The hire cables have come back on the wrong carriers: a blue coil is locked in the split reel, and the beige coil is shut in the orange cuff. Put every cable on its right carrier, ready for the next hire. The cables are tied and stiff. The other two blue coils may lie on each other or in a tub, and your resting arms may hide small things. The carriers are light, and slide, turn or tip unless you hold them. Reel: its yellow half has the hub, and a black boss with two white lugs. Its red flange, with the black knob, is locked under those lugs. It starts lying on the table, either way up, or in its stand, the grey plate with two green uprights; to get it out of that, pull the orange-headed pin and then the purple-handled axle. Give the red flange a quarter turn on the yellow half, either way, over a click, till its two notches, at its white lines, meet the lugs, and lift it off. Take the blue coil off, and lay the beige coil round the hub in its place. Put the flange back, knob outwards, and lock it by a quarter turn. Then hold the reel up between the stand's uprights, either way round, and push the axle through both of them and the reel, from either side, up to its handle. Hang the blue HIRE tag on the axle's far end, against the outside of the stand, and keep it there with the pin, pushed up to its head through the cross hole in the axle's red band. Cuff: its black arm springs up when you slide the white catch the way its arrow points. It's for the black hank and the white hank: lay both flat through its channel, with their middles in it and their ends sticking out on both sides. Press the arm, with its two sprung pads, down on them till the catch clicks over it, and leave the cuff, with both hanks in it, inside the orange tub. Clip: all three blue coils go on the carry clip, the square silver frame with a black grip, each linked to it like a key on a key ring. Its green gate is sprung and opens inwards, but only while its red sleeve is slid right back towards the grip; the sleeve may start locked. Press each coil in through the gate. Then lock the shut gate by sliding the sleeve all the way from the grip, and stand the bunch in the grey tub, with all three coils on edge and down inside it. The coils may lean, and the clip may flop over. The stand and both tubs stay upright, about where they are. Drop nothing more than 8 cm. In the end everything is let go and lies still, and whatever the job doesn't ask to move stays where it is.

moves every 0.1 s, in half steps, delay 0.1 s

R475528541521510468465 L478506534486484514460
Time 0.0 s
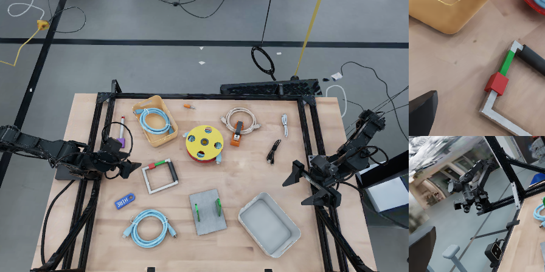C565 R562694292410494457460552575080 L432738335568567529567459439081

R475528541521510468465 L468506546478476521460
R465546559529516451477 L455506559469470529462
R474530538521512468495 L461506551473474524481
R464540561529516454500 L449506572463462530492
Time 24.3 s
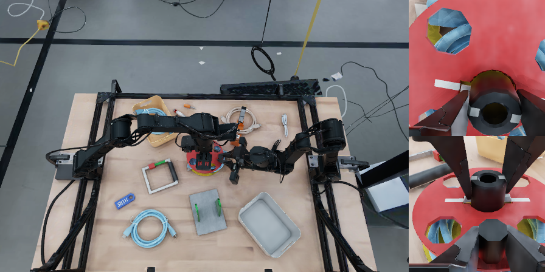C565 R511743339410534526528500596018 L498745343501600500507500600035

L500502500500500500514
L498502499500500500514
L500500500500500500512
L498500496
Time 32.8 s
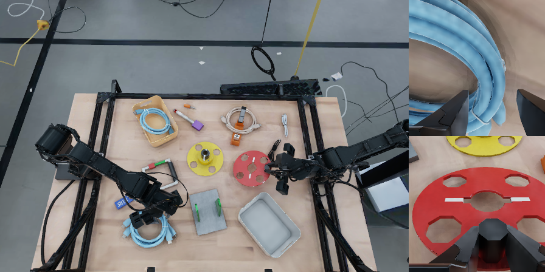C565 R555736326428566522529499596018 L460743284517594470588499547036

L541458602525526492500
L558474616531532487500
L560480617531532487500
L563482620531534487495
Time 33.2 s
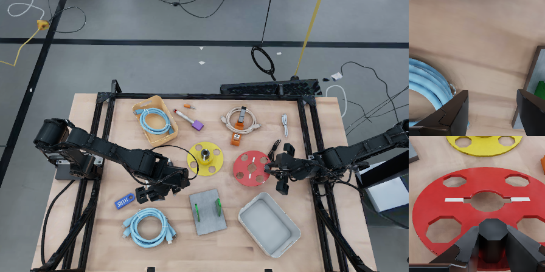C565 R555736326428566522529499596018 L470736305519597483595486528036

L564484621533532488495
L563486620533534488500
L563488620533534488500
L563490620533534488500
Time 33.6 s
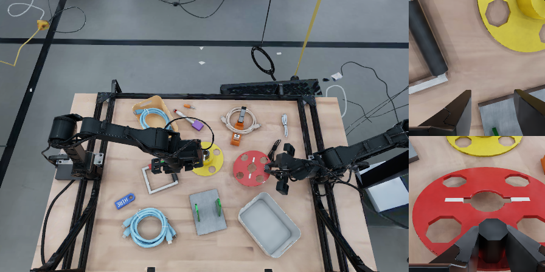C565 R555736326428566522529499596018 L481733326525597497597476504031

L563492620533534488500
L564492618531534487500
L564494621531532487500
L563498620533532488500
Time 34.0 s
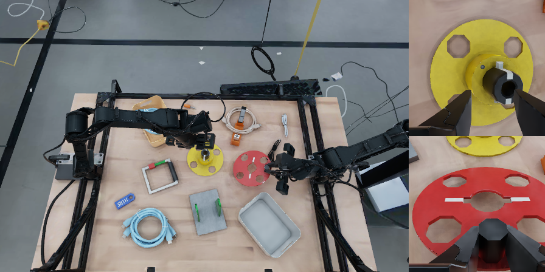C565 R555736326428566522529499596018 L494732349534594510592469475031

L564500621533534488500
L566504620533534488500
L565504617532534489500
L562506617532534489500
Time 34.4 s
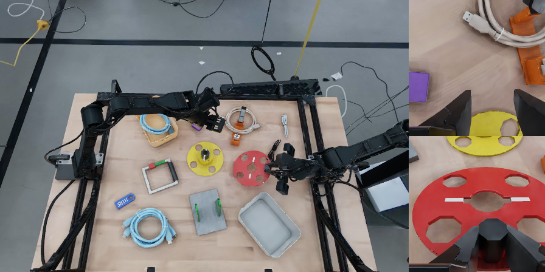C565 R555736326428566522529499596018 L507732374545587521580471448031

L562508617531534487500
L538506571519520492500
L512504523507506498500
L502502494
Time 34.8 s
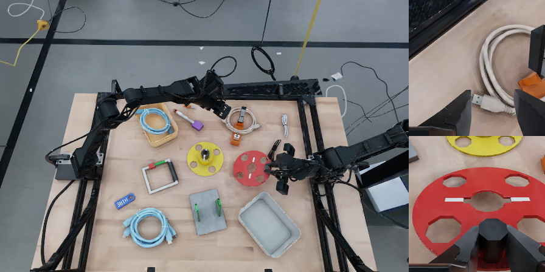C565 R555736326428566522529499596018 L516734391555580524567475430031

hold
hold
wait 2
L521534512512494502500
L542570524525488504500
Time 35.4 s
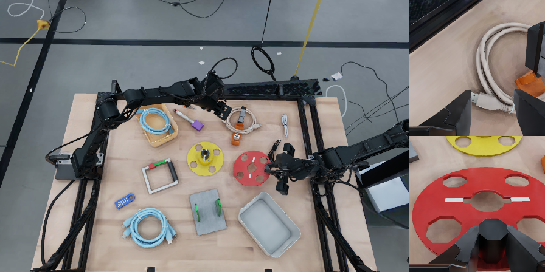C565 R555736326428566522529499596018 L517735391555580526568476430031

L551588526528488507500
L548582523526488506500
L537558524516492503500
L528542520507498501500
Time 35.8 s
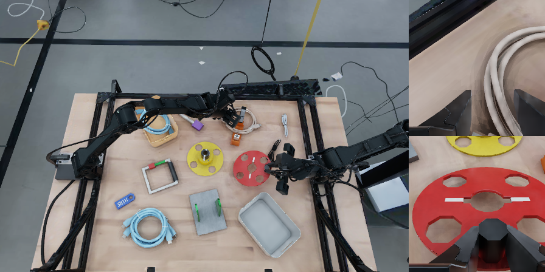C565 R555736326428566522529499596018 L526752396548575545574492433031

L514520511500500500469
L503506505500500500469
L500500500500500500481
L499502502500500500489
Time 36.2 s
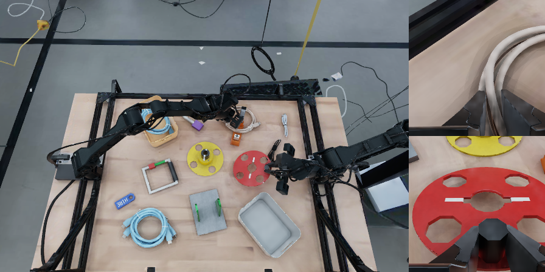C565 R555736326428566522529499596018 L528755398549575544574492433012

L500502500500500500489
L500500500500500500489
L498474499
L499446502
L501418498
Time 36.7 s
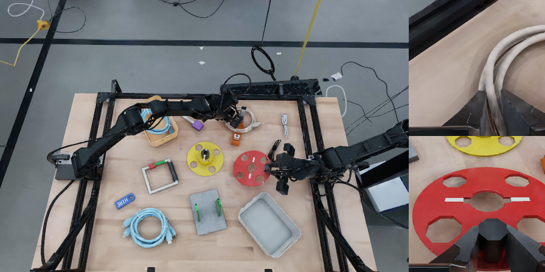C565 R555736326428566522529499596018 L528751398548576544574493433012

L498406499
L497402495500502500490
L496400492501506498490
L480428455501540498490
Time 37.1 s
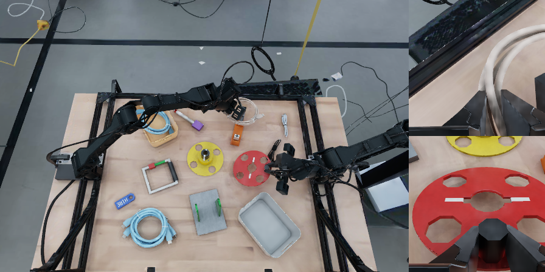C565 R555736326428566522529499596018 L527732397549575544573493432012

L464458420501572498490
L455488397502590501490
L453498396502592501490
L450508396501592498490
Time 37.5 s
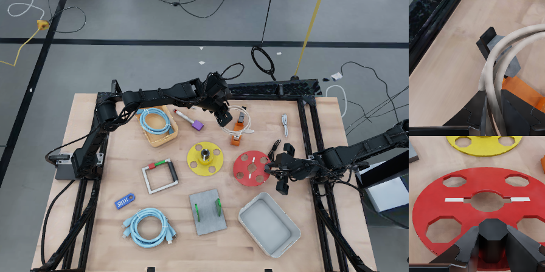C565 R555736326428566522529499596018 L519726379565575511526491404012

L449522395501592498490
L449536395501594498490
L449544397501592498490
L468528438501556498490
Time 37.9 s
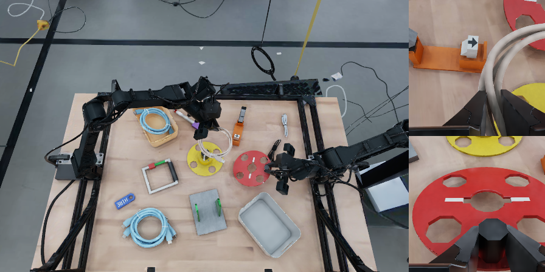C565 R555736326428566522529499596018 L510731361562574474471491405012

L489510478500518500490
hold
hold
hold
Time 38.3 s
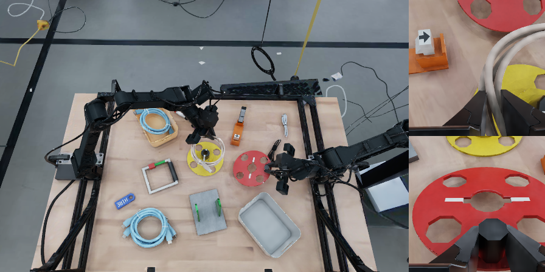C565 R555736326428566522529499596018 L507733355557574464456490411012

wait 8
L497540503
L497578503
L496592505
L499582502
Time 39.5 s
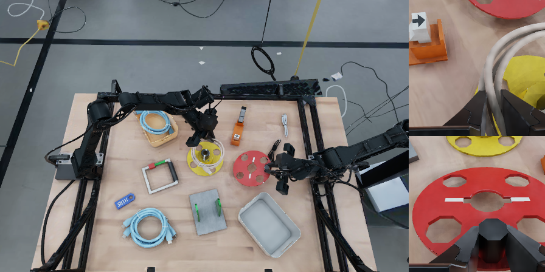C565 R555736326428566522529499596018 L507745356557574464456491411012

L500562500
L498548499
L498526499500500500514
L500510500500500500514
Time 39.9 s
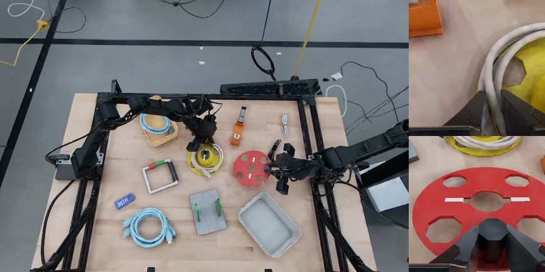C565 R555736326428566522529499596018 L507754356557574464456491411013

L498502499500500500511
hold
hold
hold
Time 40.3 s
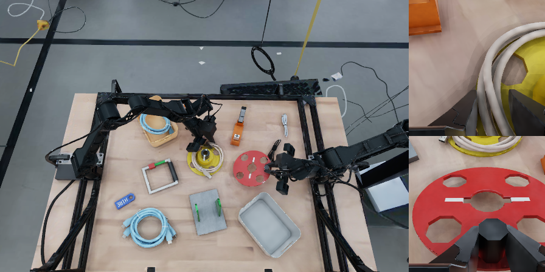C565 R555736326428566522529499596018 L507754356557574464456491411024

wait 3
L500456500
L498410499
L495396491512506510500
L488408480522512520500
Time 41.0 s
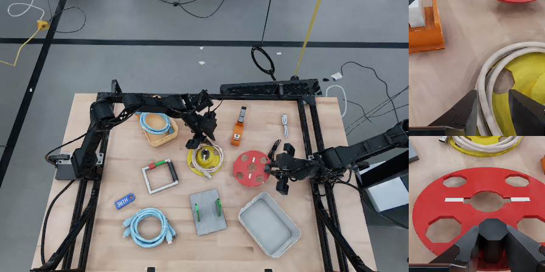C565 R555736326428566522529499596018 L507741355556575465455492411024

L476428463541524538525
L468442451555532550525
R454480519505498522490 L466446447561536555516
R406456537512496543490 L462450449560534556500
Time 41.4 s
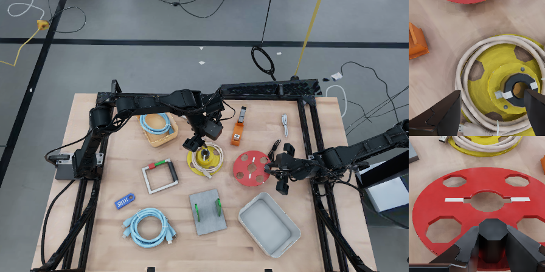C565 R554736326426564523529500596018 L502729348528594482440503420047

R381462546515494551490 L479470472538520533500
R382486541513496544490 L493490492514506511500
R393502534509498528490
R397502530503498513490
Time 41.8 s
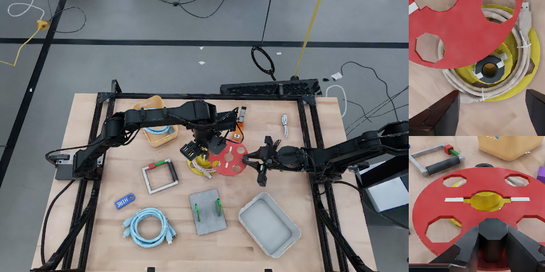C565 R531731334410537525526500596018 L498724343507600501430506429048

R401510528
R401508528
R440502514
R479500504
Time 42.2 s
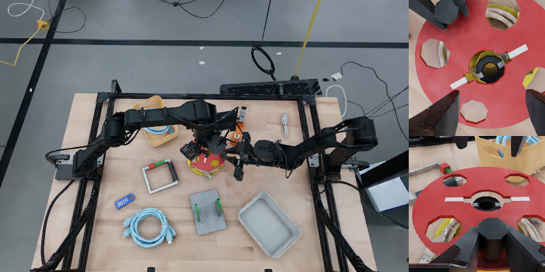C565 R512733340410535524526500597018 L498724343507600501430506429048

hold
hold
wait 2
R502502501502500501490
R504502501504502501490
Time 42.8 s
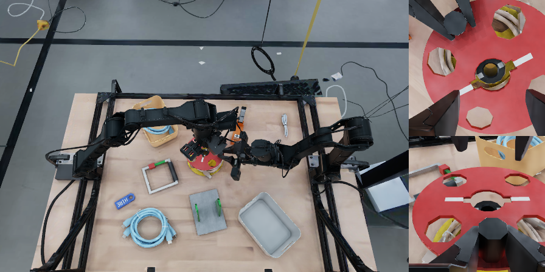C565 R511733340409535524526500597018 L499724343507600501430506429048

R504516498
R501530498
R500536500
R500532503
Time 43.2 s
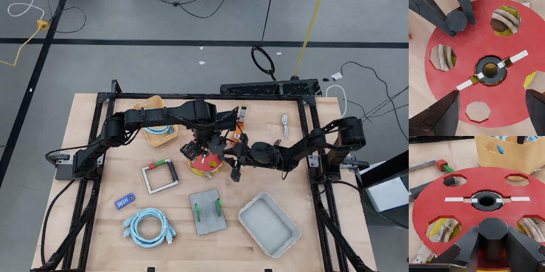C565 R512737340410534525527499596018 L499724343507600501430506429048

R502530501
R500528500
R500516500
R500504500
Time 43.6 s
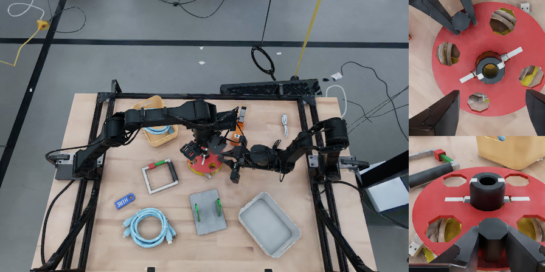C565 R512743340410534525527499596018 L499724343507600501430506429048

hold
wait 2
R500502500 L500558503499502507500
R500506500 L503614503499502514500
L500616503497502513500
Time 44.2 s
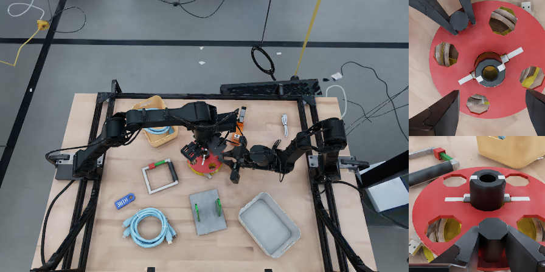C565 R512743340410535525527499596018 L499735343503600500429502429048

L500584503498502506500
L502538501500500500469
L500514500502500501469
L500500500500500500480
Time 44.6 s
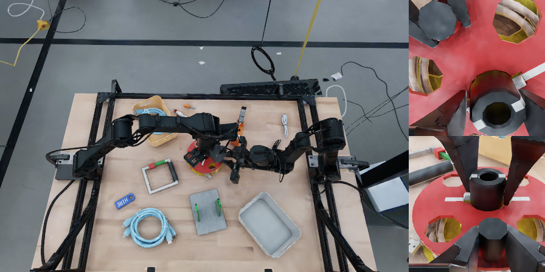C565 R512743340410534525527499596018 L499745343500600500429500430036

L502500501500500500484
L500500500500500500484
L500500500500500500484
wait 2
L500500500502538501490
L500500500503574500490
L500500500503594500490
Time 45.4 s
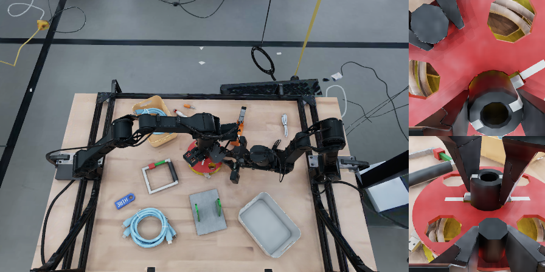C565 R512744340410534526527499596018 L498745344500600500415500448034

L500498497503594500490
L500500500503592500490
L500500500502592501490
L498500499502592501490
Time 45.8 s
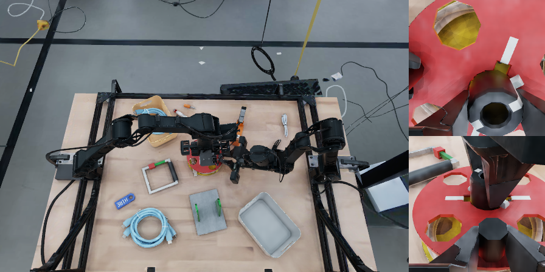C565 R512744340410534525527499596018 L498745343501600500400501510034

L500498500503592500490
L501500498503592500490
L500500500503594500490
L498500499502558501490
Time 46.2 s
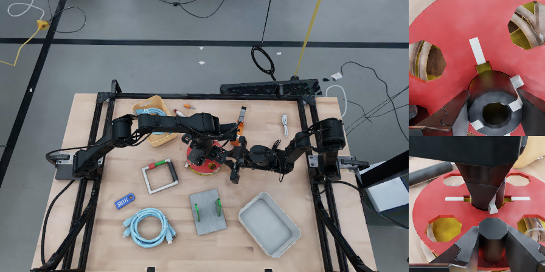C565 R512743340410534525527499596018 L498745344500600500426500568034

L499500502500518500490
hold
hold
hold
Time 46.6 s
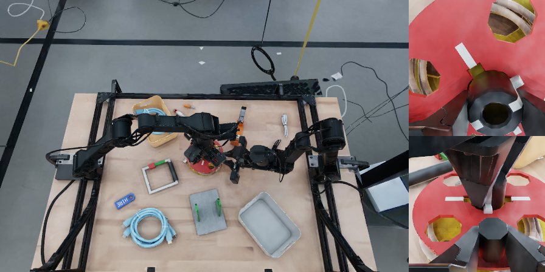C565 R512743340410534525527499596018 L498745344501600500432501574034

hold
R501500498499498502518
R500500500500500500518
R500500500500500500515
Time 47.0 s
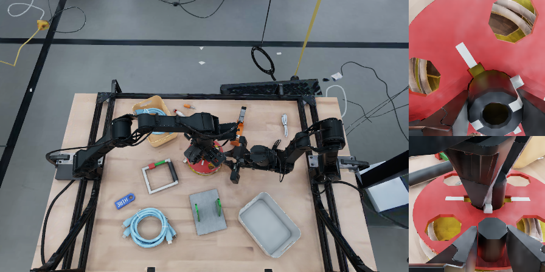C565 R512744340409534525526499596026 L498745344501600500432501574034

hold
hold
hold
hold
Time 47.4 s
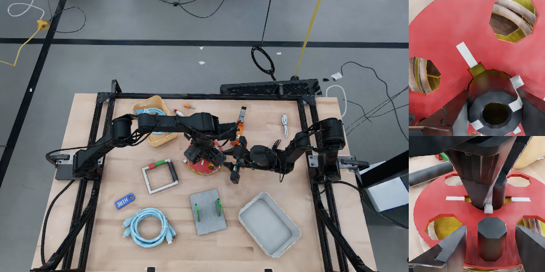C565 R512743340409534525526499596035 L498745344501600500432501574034

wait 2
R546486488
R591468476
R572482481 L497462495498498499490
R522492495 L491424492496496499490
L472420465477478487490
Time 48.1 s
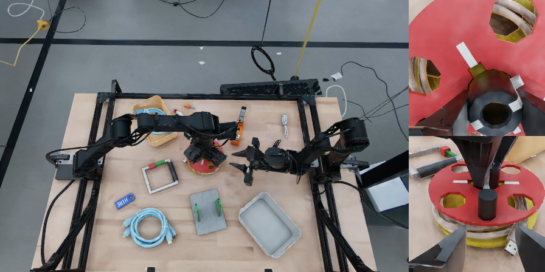C565 R523740337409534525526498597035 L498741343500600499432501573034

L452440438461460479490
L439460423450450475490
L439458423449448474490
R473492540495512491514 L436456423449448474490
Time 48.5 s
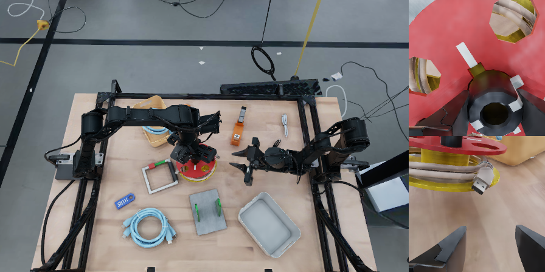C565 R523739337409534525526498597035 L488729332517596476417527548034

R450484578488522480514 L436456423448446476490
R439492598486528473509 L464472453469468485490
R438498596487528474500 L490490484489490494490
R439512595486528476500 L503496500
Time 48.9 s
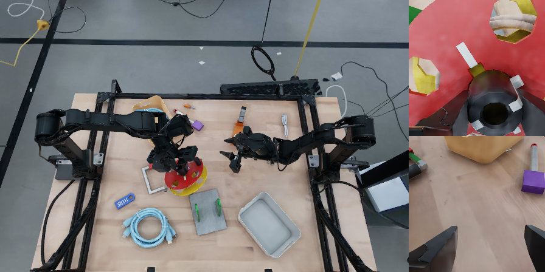C565 R512738353421550536542501591048 L478723320538583460412546513034

R441524596486528476500
R443536593486528476500
R443544590488528477500
R467530553493516487500
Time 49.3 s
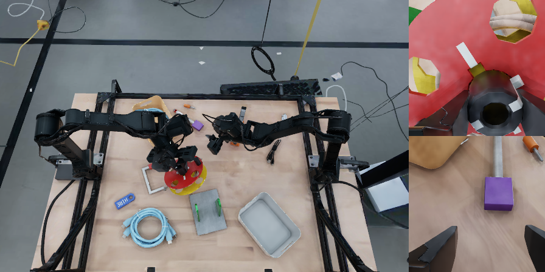C565 R500745372439566545559501581048 L478723320538583460413547513034

R489510517498504496500
hold
hold
hold
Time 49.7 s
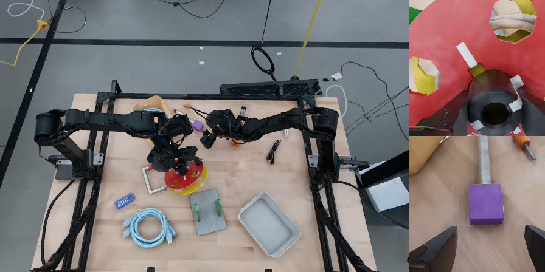C565 R499746375441567545561500579048 L478723320538583460413547513034

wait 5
R474524520 L507492495479476504490
R446548539502498501500 L512484492457450509490
R447546537 L513480490444436506490
R462534528 L512480489445434502490
R480518512500500500473 L513480490445436495490
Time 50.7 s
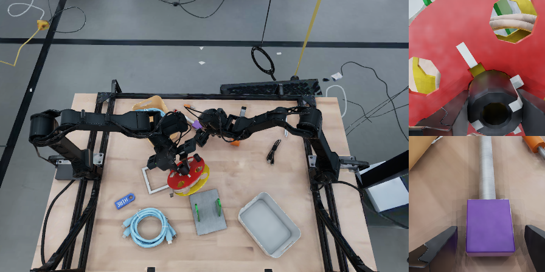C565 R491754380441567545560500580048 L481719318551573454414542471034

R493504505500500500473 L513480490445436492490
R500498500500500500482 L513480490447438483490
R500498500502500501488 L512480492451436478490
R500466500500500500488 L514478496454436471490
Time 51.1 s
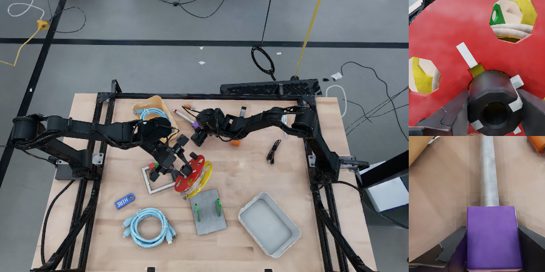C565 R490756381441567545561500580034 L484715316576551460441529424034

R500432500500500500488 L514478496455434466490
R539434465502490504490 L511478496459434462490
R576456431502480507490 L510478498463434460490
R598472410502472507490 L509480492471440459490
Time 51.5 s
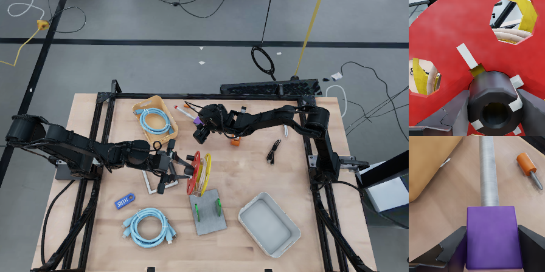C565 R495745377438565544558500582034 L487711314597522490487512402034

R591466409502472510490 L510482485477444461490
R588466407502472510490 L513496452486466476490
R587466405501470508490 L517506424493484489490
R583462403502468510490 L519518410
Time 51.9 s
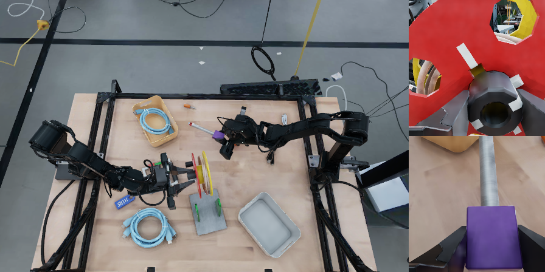C565 R513739359427561531540502592034 L490708308598501520520500402034

R580460397502466510490 L518524414
R574456392501464511490 L517528424
R569456392501464511490 L516530426
R558450387503462513490 L510518456
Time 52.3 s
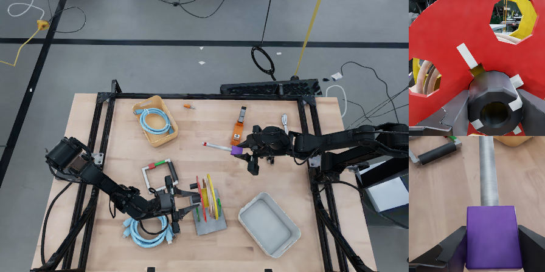C565 R528730338417555512517504598034 L494713291598500520520500402034

R550448384504458514490 L503504484
R536444382503456515490
R525442379503454515490
R512464428501474508490
